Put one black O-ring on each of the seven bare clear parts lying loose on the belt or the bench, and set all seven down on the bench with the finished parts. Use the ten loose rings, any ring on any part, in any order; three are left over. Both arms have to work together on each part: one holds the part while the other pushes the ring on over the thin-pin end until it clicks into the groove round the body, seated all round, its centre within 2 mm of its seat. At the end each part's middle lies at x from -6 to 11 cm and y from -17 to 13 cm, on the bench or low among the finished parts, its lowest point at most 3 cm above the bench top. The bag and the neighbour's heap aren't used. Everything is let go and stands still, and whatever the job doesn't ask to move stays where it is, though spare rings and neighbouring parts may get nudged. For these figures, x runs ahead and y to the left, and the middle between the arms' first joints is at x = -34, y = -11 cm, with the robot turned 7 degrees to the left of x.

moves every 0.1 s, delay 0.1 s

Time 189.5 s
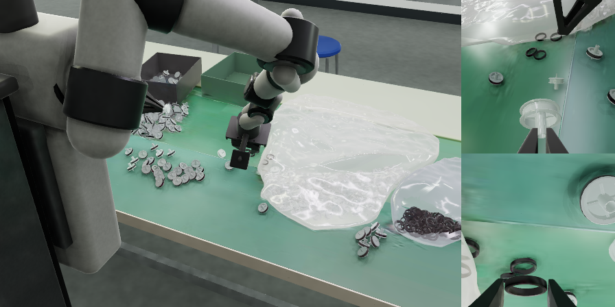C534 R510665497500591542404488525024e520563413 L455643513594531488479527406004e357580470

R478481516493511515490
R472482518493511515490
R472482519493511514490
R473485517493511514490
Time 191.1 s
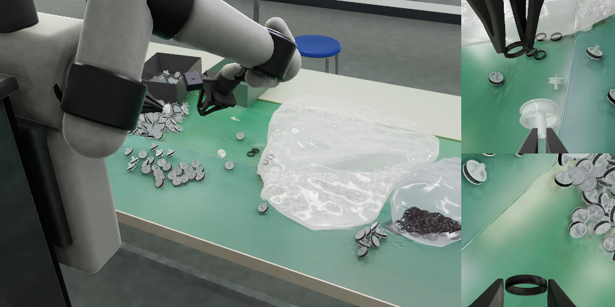C534 R479645514442579522472456585024e513571424 L455643513594531488479527406004e357580470

R484499502491512515490
R486498501492512515490
R487499500492512515490
R492501498491513515490
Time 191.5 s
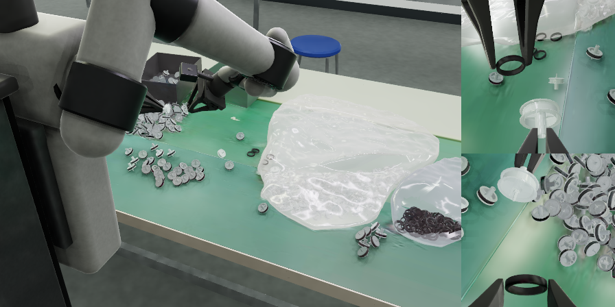C534 R471643515428565524498463593024e514575423 L455643513594531488479527406004e357580470

R493502497491512514490
R496503497495508509490
R497503498497504504490
R497502499498504503490
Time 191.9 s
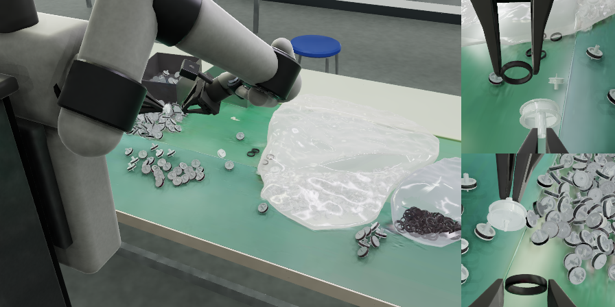C534 R469643514423557527512471595024e515577420 L455643513594531488479527406004e357580470

R495501499499503502490
R496503498
R497503498
R498502499
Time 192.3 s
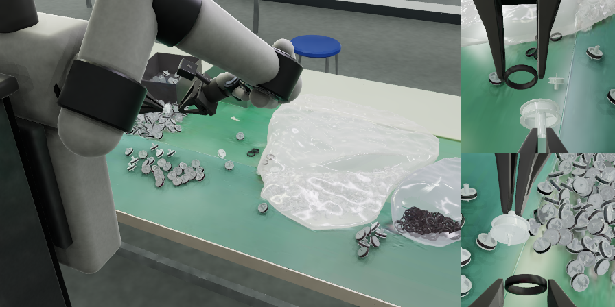C534 R467642513422556528514472595024e516577420 L455643513594531488479527406004e357580470

R499502500
R499501500
hold
R501502501
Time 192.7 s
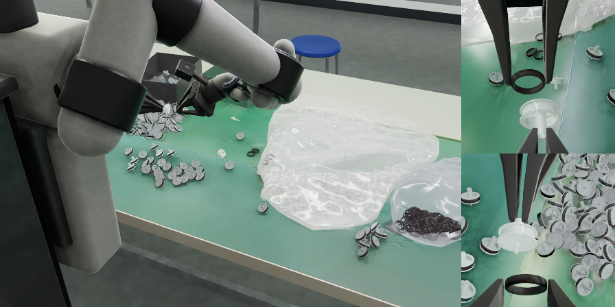C534 R465643512422556528514473595024e516577419 L455643513594531488479527406004e357580470

R502501503
R502501503
R502501502
R502501502
R502501502
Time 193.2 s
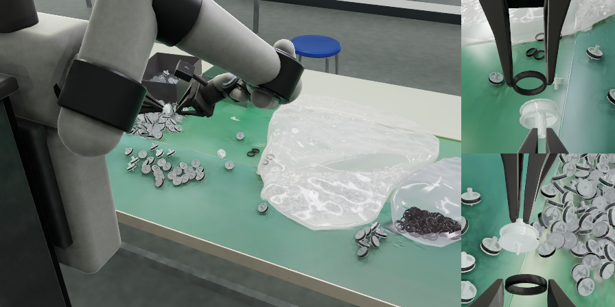C534 R465643512422556528515473595024e516577419 L455643513594531488479527406004e357580470

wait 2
R498500499
R497500499
R495499497
R495499497
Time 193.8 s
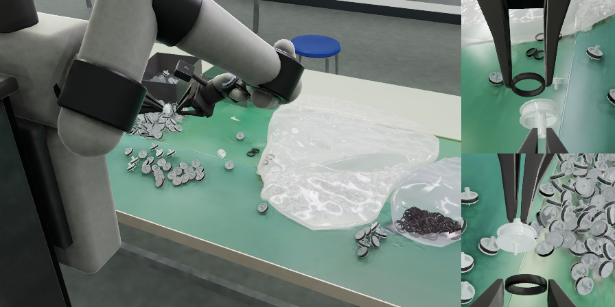C534 R465643512422556529516473595024e516577419 L455643513594531488479527406004e357580470

R495498497
R496498498
R495499499
R495499500
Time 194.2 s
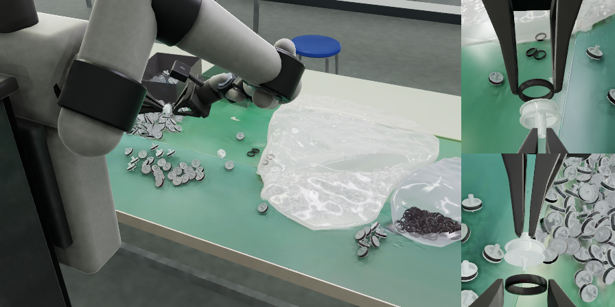C534 R463643511422556529515473595024e516577419 L455643513594531488479527406004e357580470

R495499501
R493499501
R493499501
R492499500
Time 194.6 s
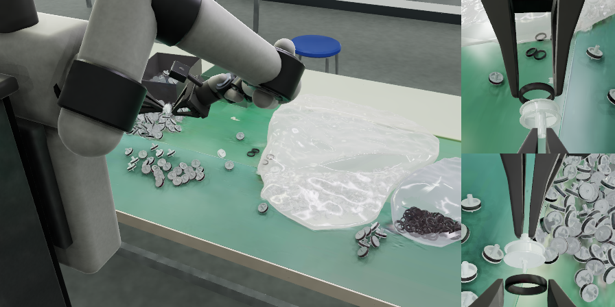C534 R462643512423556529516473595024e516577419 L455643513594531488479527406004e357580470

R493498500
R493497500
R493497500
R493497500
R493498500
R493498500
R494498500
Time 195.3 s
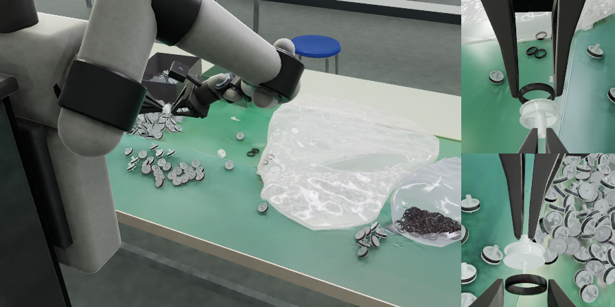C534 R462643512423556529516473595024e516577419 L455643513594532488479527406004e357580470

R497499499
R502500500
R503500500
R503501500
R503501500
R502501500
R502501500
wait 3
R497501500
R494501500
R491501501
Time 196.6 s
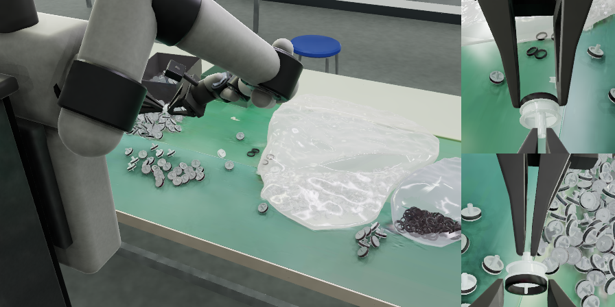C534 R460643512422556529516473595024e516577419 L455643513594531488479527406004e357580470

R488501501
R487501500
R488500500
R489500499
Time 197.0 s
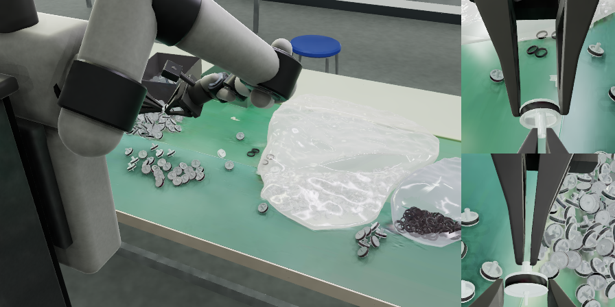C534 R458643512423556530517473595024e515577420 L455643513594532488479527406004e357580470

R491500499
R493499499 L501499499
R495499500
R497498500
R499498501
R500499500
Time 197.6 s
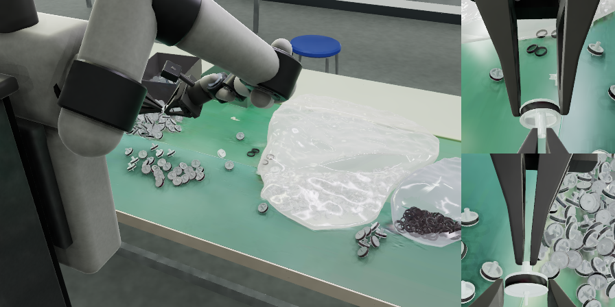C534 R458643512423556530517473595024e515577420 L455644513594532488479527406004e357580470

hold
hold
hold
hold
R499500500500500500518
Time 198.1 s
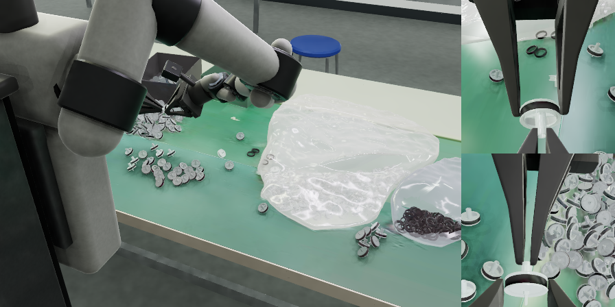C534 R458643512422556529516473595024e515577420 L455643513594532488479527406004e357580470

R499500500500500501518
R499500500500500501513
hold
hold
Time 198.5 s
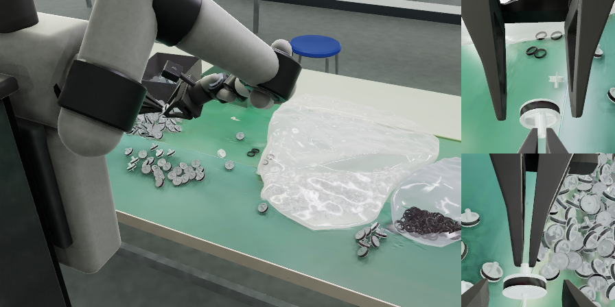C534 R458643512422555529516473595040e515578420 L455643513594531488479527406004e357580470

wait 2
R503499500 L498501500
R506499499 L496501501
R514500498497502495500 L493504499501501503496
R519501497495503491500 L492507497502501505496
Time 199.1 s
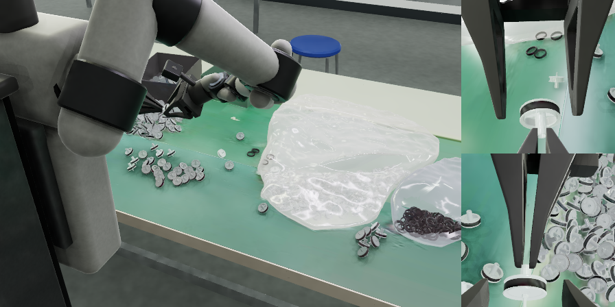C534 R458643512423557528516474595040e516576420 L455643513594532488479527406004e357580470

R529503498493504487500 L494514492504502509496
R532505499491504485500 L499517488505502510496
R533510498490504483500 L504516487505502510496
R532512499491504483500 L504516488505502511496
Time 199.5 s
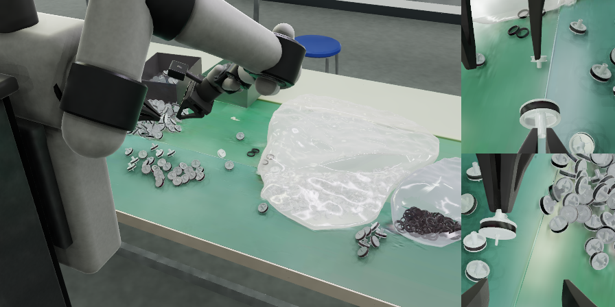C534 R469645511436573524516483597040e516570420 L454650508589544487472529408004e356578470

R529514499491504483500 L505515489505502511496
R525514499491504483500 L506513490505502510496
R520513500491503483500 L506512491505502510496
R519512501491504483500 L507512490505503509496
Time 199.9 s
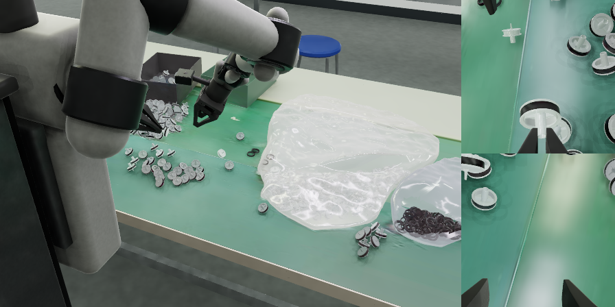C534 R478651510454587517518491598040e514566423 L455656504581557488466529410004e357576470

R517512501491504483500 L507511492505503509496
R515512501491503484500 L506511493505503510496
R513511501491503484500 L506510493505503510496
R512511500491504483500 L506509494505502510496
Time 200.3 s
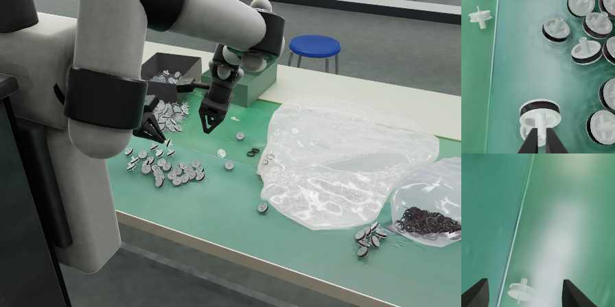C534 R486658509478597505523501597040e507564430 L457662500571570489458529414004e360575472

R510510500491503483500 L505509495505502510496
R508510500491503484500 L505508496505503509496
R507509500491503484500 L504508497505503509496
R505509499491503484500 L503508496505503510496
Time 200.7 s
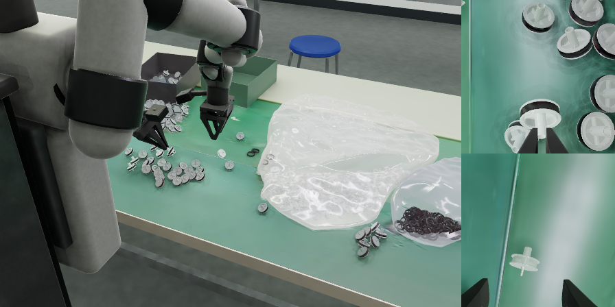C534 R490662509498600493529507596040e499565436 L458666499562578492453529417004e363574473

R500506499495502490500 L503505496503502506496
R498507499496502492500 L503504498502502505496
R503507498495502491500 L500506500503502507496
R503508497495502491500 L500506499503503507496
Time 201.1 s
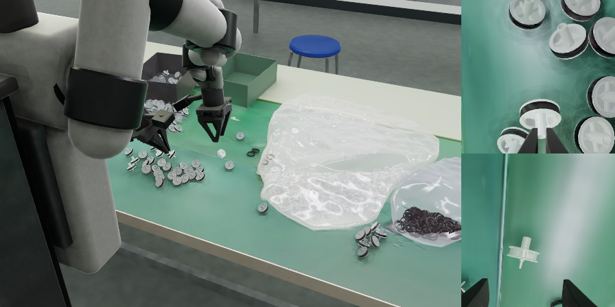C534 R493664509514598483534511593040e489567441 L459668498553585495448528419004e366574474

R498507498497501496500 L500504499502502506496
R499505499 L499504500502502507496
R503505498 L498505500503502507496
R504504499 L500503500502501505496
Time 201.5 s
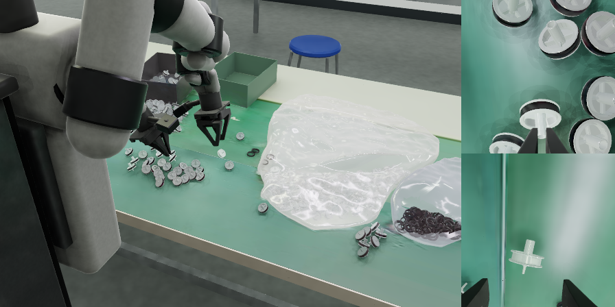C534 R492667508518596480535513593040e485570443 L459670498546589496444526422004e369574475

R501504500 L499503501501501503496
R501503500 L498504500501501503496
R500502500 L497504501
L496503501
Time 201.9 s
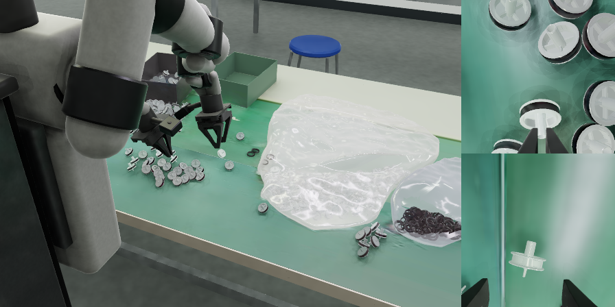C534 R492668507518596480536513593040e485570443 L460670498544590497442526423004e370574476

L496503501
L496503500
L496503500
L496503500
R502500500 L497503500
R502500501 L497502501
L497502501
L498502501
L498502500
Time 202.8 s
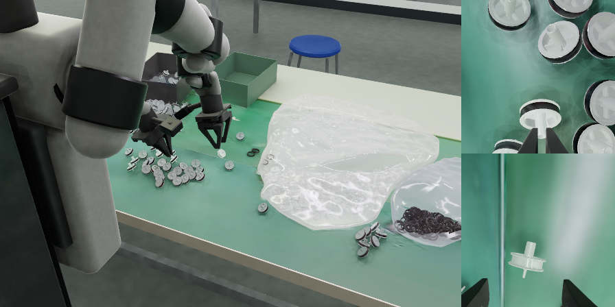C534 R492668507518596480535513593040e484571443 L460670498543590497442526423004e370574476

R501503500 L498502500
R501506499500501500500 L498502500
R501511497
R499515497500501500500
R498513498
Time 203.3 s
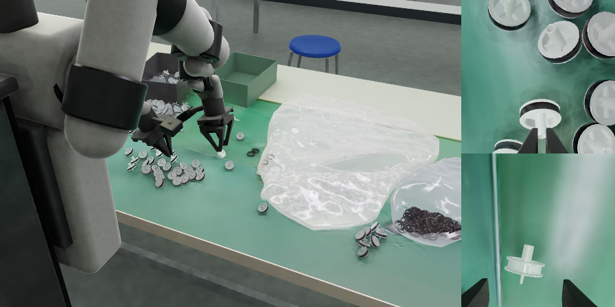C534 R494672507518596480537512592040e484573443 L460670498543590497442526423004e371574476

R498510498
R497505500
R498503500
R499501501500500500474
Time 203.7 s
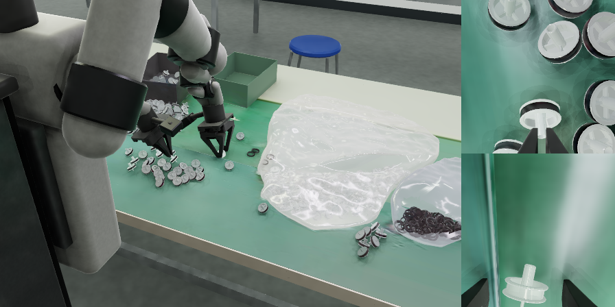C534 R494674506518596480537513592040e483575443 L460670498543590497442526423004e371574476

R498500501500500500474
R498500501500500500486
R498500500500500501494
R498500500500499500494 L499502500
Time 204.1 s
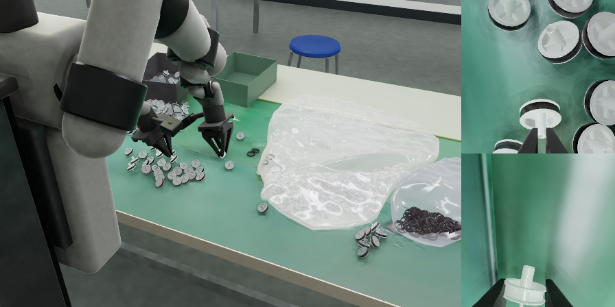C534 R494675506518596480538513592021e482575443 L460670498543590497442526423004e371574476

R499500501500500500494
R499500501500500500504
L498502500
R498493500 L498502500
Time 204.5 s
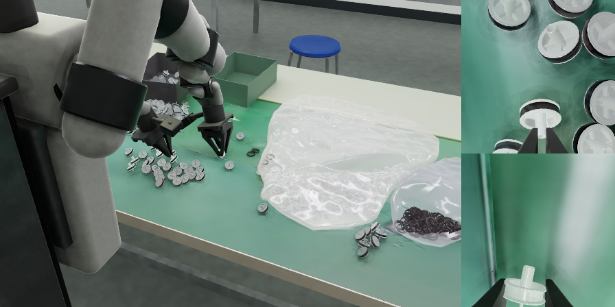C534 R494675506518596480538512592021e482575443 L460670498543590497442526423004e371574476

R499487501 L498501500
R500482503
R506481501
R506489499
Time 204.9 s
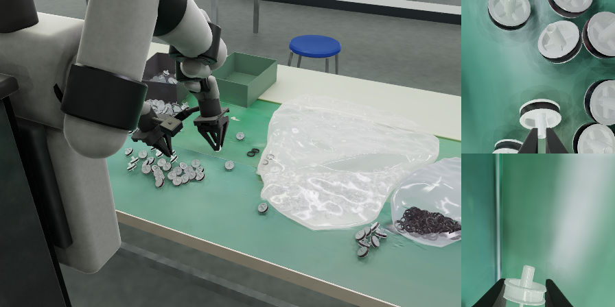C534 R491670508517597481535512593021e483572443 L460670498543590497442526423004e371574476

R505495499
R504499497
R504499497
R504499497
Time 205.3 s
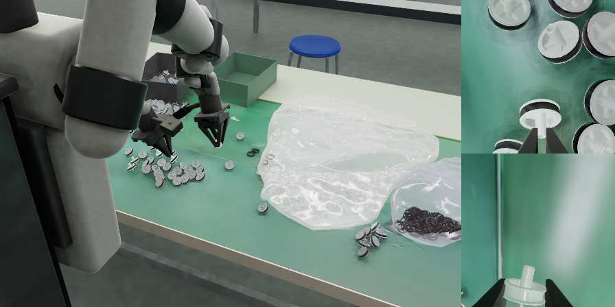C534 R492668508518597481536512593021e484571443 L460670498543590497442526423004e371574476

R503499499
hold
hold
hold
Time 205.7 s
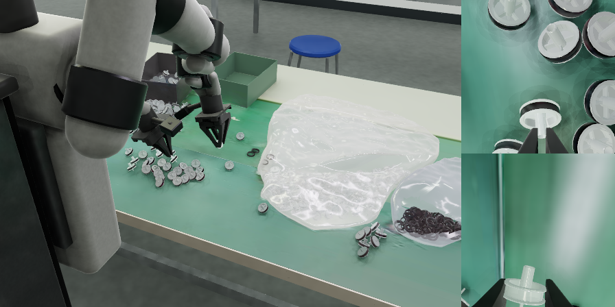C534 R492668507518596480536512592021e485571443 L460670498543590497442526423004e370574476

R500497500 L499501500500500500514
R500494500 L499502500500500500511
R497488501501500503500 L498498500500500500509
R493485501501500505500 L501491499
R489481502501501507500 L500483501500501494500
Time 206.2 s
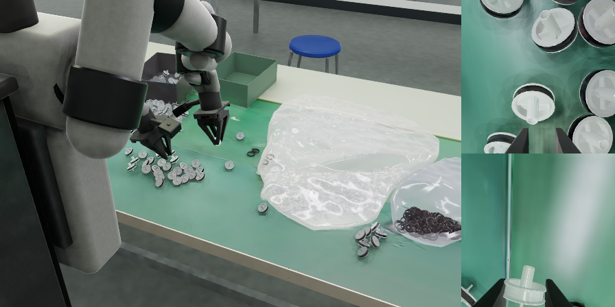C534 R490664508514597481536513592021e487568442 L458671498542591498442525423014e369573475

R483480502501501509500 L500476502500502489500
R479480504502501510500 L496472510500503484500
R479482504502501509500 L495469518501503481500
R481485503502501509500 L494471521501503479500
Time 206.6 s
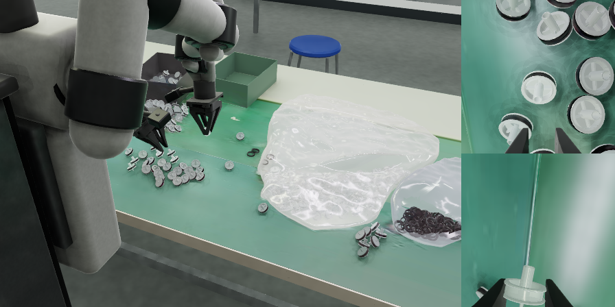C534 R483658508503598482535516592021e491565441 L456663499554584495442533426014e364570474

R481486503502500510500 L491478519500503480500
R483487503502501510500 L491481518500503480500
R485487504502501509500 L494480517501503480500
R485489504502500510500 L496481516501503480500
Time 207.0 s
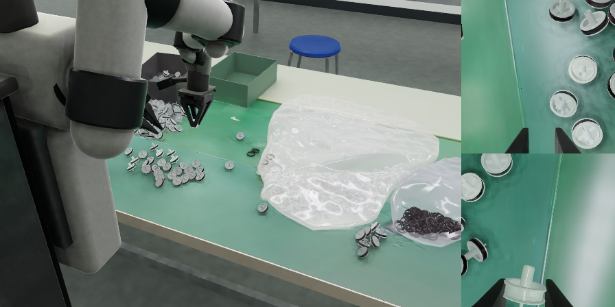C534 R474652509488598484535520592021e495563439 L453654508576564490449549429014e359572472

R484489504502499510500 L497483515501504480500
R486491502502500510500 L499484514501504480500
R486492502502500510500 L503484510500504479500
R487493502502501510500 L505484508500505479500
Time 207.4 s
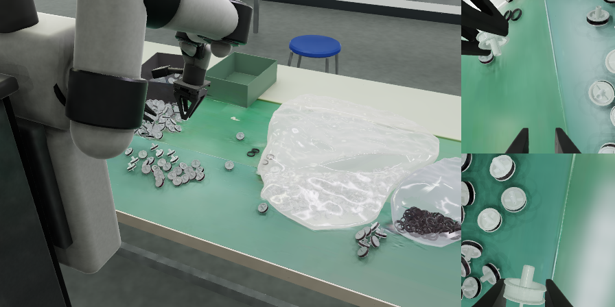C534 R468647510475596486532522592021e497562438 L450648514589543486460561432014e361580472

R489494502502501510500 L505486508500505479500
R489495502502500511500 L509488503500505481500
R490495502502500511500 L514490498500504482500
R493497501501501508500 L514492496500503489500
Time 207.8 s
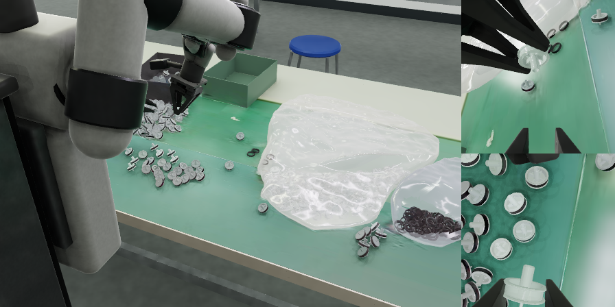C534 R464645511461591488529524593021e500564436 L451644517596520481473570434014e367590472

R495498500501500506500 L511494496500502495500
R494498501501500506500 L508494497
R495498501501500506500 L507493498
R496498501502500506500 L507493498
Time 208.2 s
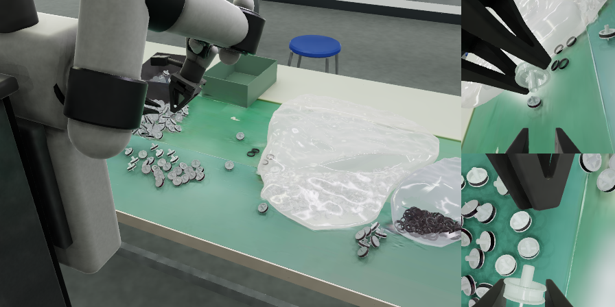C534 R462644512455589489528525593021e502565436 L453645516597517480474570433014e371593472

R496498500501500507500 L507494498e497503497
R498499500501500504500 L505493500e497503498
L503494500
L500496501
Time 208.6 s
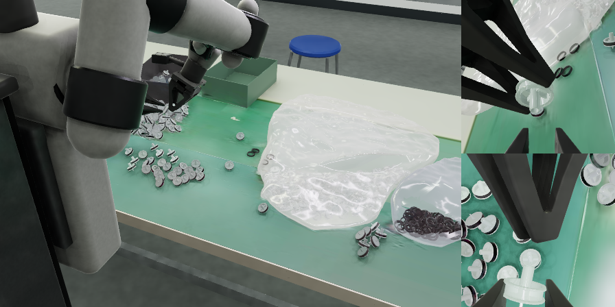C534 R461643512450586490527526593021e503566435 L455644515597516480474571434014e370594472

L500496501
L500496501
L500496501
L501496500
L501496501
L501497501
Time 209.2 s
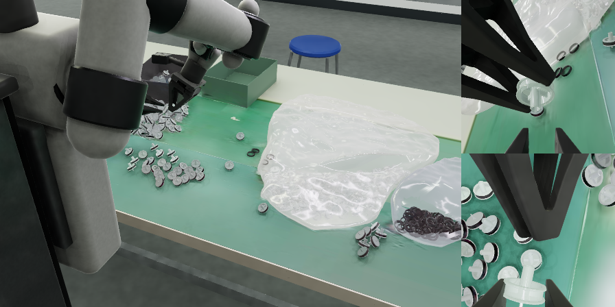C534 R461643511450586490526526593021e503566434 L455643515597516480474571434014e370594472

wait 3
L502499499
L503498498500499499500
L506498496
L505501496
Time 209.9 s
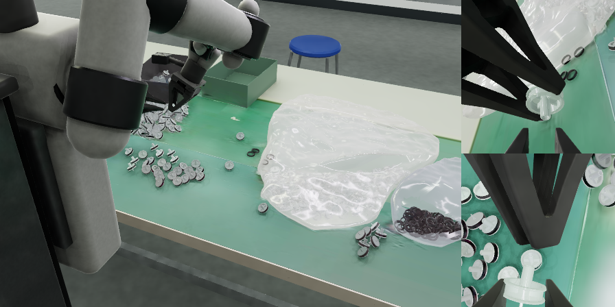C534 R461643511450586490526526593021e503566434 L456642515597514480476571434014e370594471

L505503496
L504502497
L504501498499499500500
L504501497
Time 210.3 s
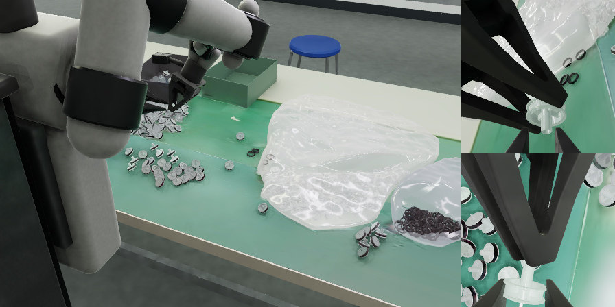C534 R461643511450586490526526593021e503566434 L458641514597514480476571434014e369594471

L504501497
L503501498
L501502498
L500503499
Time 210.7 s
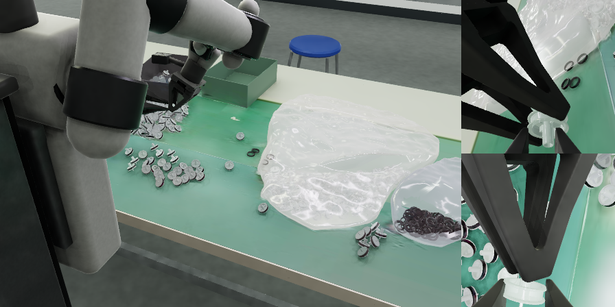C534 R461643511450586490526526593021e503566434 L460641513597514481477571434014e369594471

L500503499500500501486
L500503499500500501486
hold
hold
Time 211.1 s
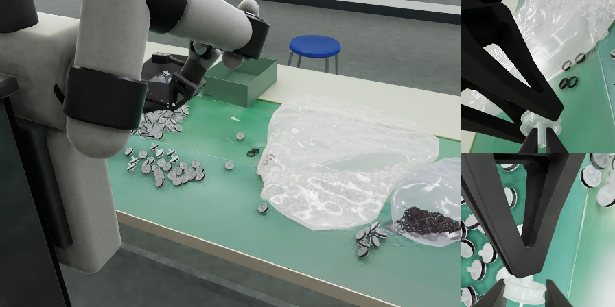C534 R461643512450586491527526593021e503566434 L460642513597514480476571434004e369594471

hold
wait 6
R500500500500500500514
R500500500500500500512
R500500500500500500508
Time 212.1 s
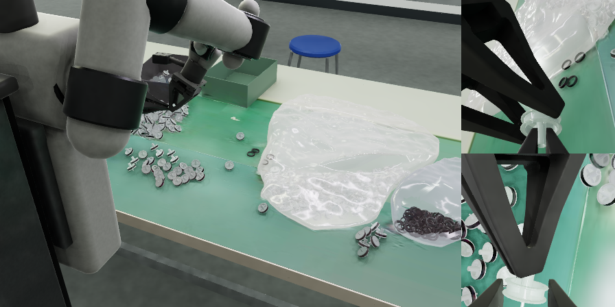C534 R461643512450586491527526593028e503566434 L460642513597515481476571433004e369594471

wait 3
R503497500
R507494499
R517490496502497499500 L498500501
R528487493503493497500 L497501502
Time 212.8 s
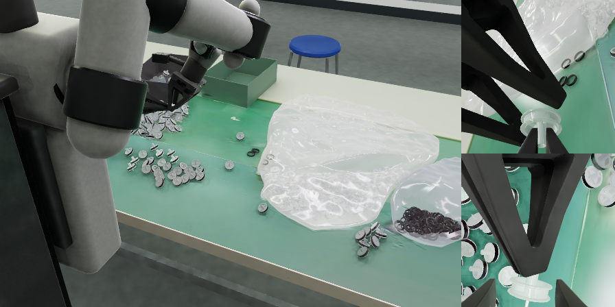C534 R462641511449586491525525593032e504565434 L460642513597515481476571433004e369594471

R538488490504491496500 L507504501501499502496
R541491488504490495500 L517507498503498505496
R538494488504491495500 L522505495503498505496
R538495488504491495500 L527505493504498507496
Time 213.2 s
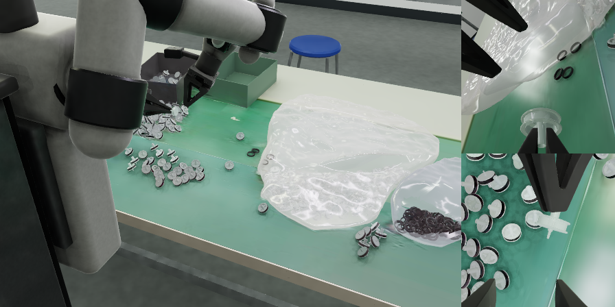C534 R475636507454588490512518598032e511561428 L464645512596520483473571435004e369593471

R537495486504490495500 L532507495505497509496
R537496486504492495500 L533505493505498509496
R535497487504492496500 L533505494505497509496
R534497488504490496500 L536505492506497509496
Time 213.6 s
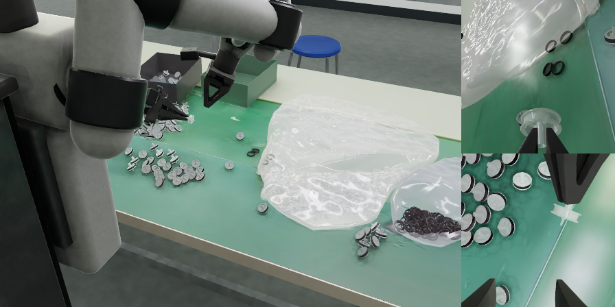C534 R487634502460591490499511599032e516558422 L475650510593536489466570438004e370592472

R531497488504491495500 L537504491505498508496
R532497488504490495500 L537505492506497508496
R533495489505489495500 L537507492506497510496
R526498491504492496500 L529503491505498508496
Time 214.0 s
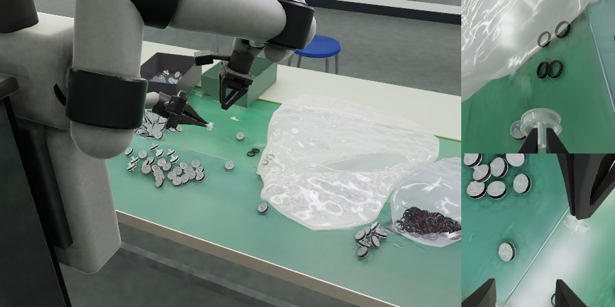C534 R497633497466593489483505598032e519556417 L488653507588548498460570441004e375592473

R528498491505492495500 L529502491505498509496
R529497491506488494500 L532507492507497513496
R532497491507487494500 L534509490507497514496
R530496492507487494500 L536503488507497513496
